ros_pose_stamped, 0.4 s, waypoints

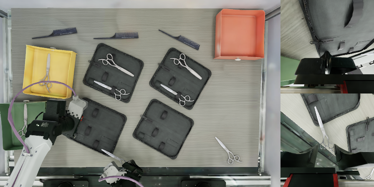R 115 35 61, 44 32 -84, 70 -71 10, 56. L 264 264 16, -9 -19 -98, -40 -89 21, 0. Camera 450 -5 844, -3 -2 -100, 1 -100 2
right_pose: {position: {x: 0.1150, y: 0.0353, z: 0.0610}, orientation: {x: -0.882, y: -0.378, z: -0.274, w: 0.062}}
right_gripper: {position: 0.0559}
left_pose: {position: {x: 0.2640, y: 0.2635, z: 0.0163}, orientation: {x: 0.973, y: -0.205, z: -0.023, w: 0.102}}
left_gripper: {position: 0.0000}

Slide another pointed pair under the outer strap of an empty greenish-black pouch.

right_pose: {position: {x: 0.1160, y: 0.0403, z: 0.0521}, orientation: {x: -0.903, y: -0.371, z: -0.213, w: 0.033}}
right_gripper: {position: 0.0502}
left_pose: {position: {x: 0.2609, y: 0.2659, z: 0.0047}, orientation: {x: 0.973, y: -0.205, z: -0.028, w: 0.102}}
